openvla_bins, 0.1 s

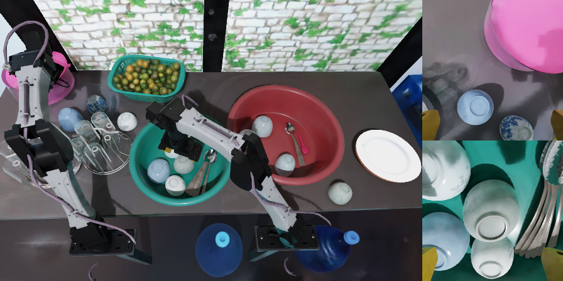R -106 47 876, -2 51 86, 94 31 -16, 85. L -588 -196 861, -60 8 80, 27 -92 29, 93. Camera 891, 2 -50 -86

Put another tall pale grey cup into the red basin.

129 129 132 128 127 126 232 128 128 128 128 128 128 255
